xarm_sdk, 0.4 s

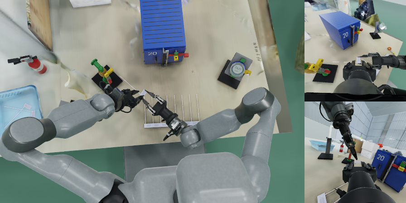R 430 102 119, 74 66 -14, 66 -69 29, 37. L 427 120 142, 35 -52 -78, -74 -67 12, 32. Camera 109 85 1492, 20 -1 -98, -8 -100 0
right.set_servo_cartesian([430.4, 102.4, 118.8, 114.8, -71.2, 107.8])
right.set_gripper_position(350)
left.set_servo_cartesian([427.0, 119.6, 142.3, 171.3, -38.0, -42.5])
left.set_gripper_position(307)

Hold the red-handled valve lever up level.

right.set_servo_cartesian([429.8, 104.6, 122.9, 124.7, -77.8, 97.8])
right.set_gripper_position(0)
left.set_servo_cartesian([432.9, 163.5, 142.1, 184.5, -38.9, -43.5])
left.set_gripper_position(232)
